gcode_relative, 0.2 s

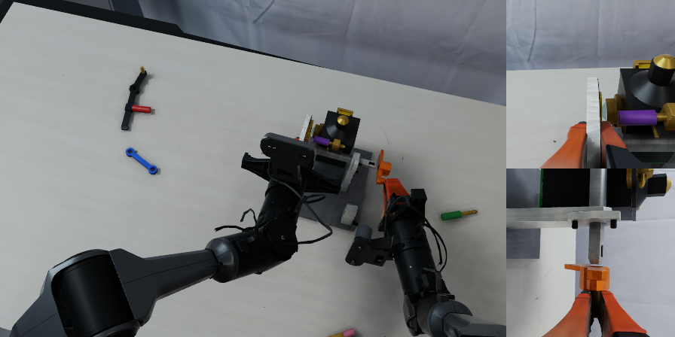R 442 -183 121, 92 31 -23, 24 -1 97, 7. L 467 -14 151, 93 -4 -37, -5 -100 0, 8. Camera 68 -32 895, 41 10 -91, 25 -97 0

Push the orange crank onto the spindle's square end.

T1 G91 G1 X1.2 Y2.7 Z0.9 A0.0 B0.0 C0.0 S0.0
T2 G91 G1 X0.0 Y0.0 Z0.0 A0.0 B0.0 C0.0 S5.7
